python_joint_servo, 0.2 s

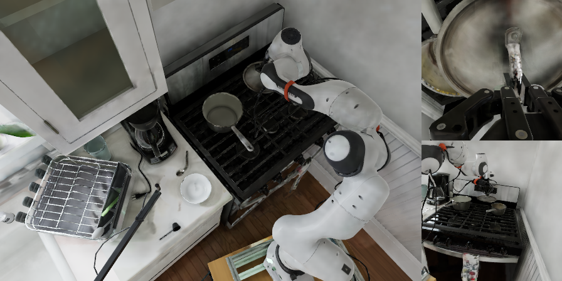R joints -60 41 55 -88 -42 131 16, 742 -229 217, 34 -8 -94, 19 98 -1, 13. Camera 50 316 1198, 41 -16 -90, -37 -93 0
arm.servo_j([-1.041, 0.713, 0.960, -1.531, -0.732, 2.283, 0.280])
arm.gripper.move(0.013)

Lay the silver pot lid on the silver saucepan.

arm.servo_j([-0.959, 0.880, 0.903, -1.253, -0.729, 2.201, 0.127])
arm.gripper.move(0.000)
